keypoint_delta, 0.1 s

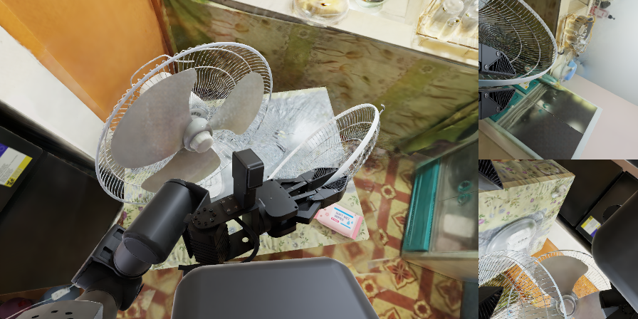R 159 666 -92, -80 20 57, 30 -69 66, 108. L 174 448 131, 89 16 42, 44 -48 -76, 18. Camera 898, 0 94 35, 100 0 0

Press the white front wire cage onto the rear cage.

R498500503501498504502496500 L487496497492503514509487486
